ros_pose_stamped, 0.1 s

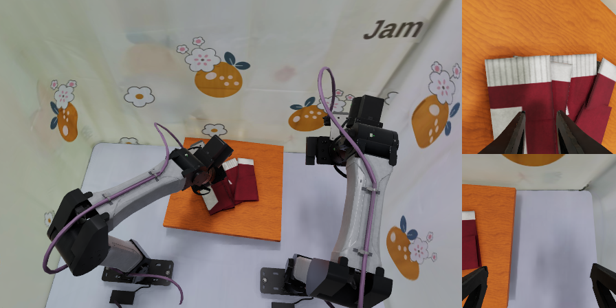R 281 -271 297, 46 2 -89, 3 -100 0, 90. L 271 39 148, 43 -9 -90, 41 -87 28, 26. Camera -116 -30 916, 52 1 -85, 7 -100 2
right_pose: {position: {x: 0.2809, y: -0.2710, z: 0.2974}, orientation: {x: -0.972, y: -0.013, z: -0.235, w: 0.005}}
right_gripper: {position: 0.0896}
left_pose: {position: {x: 0.2711, y: 0.0394, z: 0.1482}, orientation: {x: 0.945, y: 0.236, z: 0.202, w: 0.099}}
left_gripper: {position: 0.0262}

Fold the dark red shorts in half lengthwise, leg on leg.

left_pose: {position: {x: 0.2803, y: 0.0373, z: 0.1502}, orientation: {x: 0.933, y: 0.261, z: 0.222, w: 0.106}}
left_gripper: {position: 0.0259}
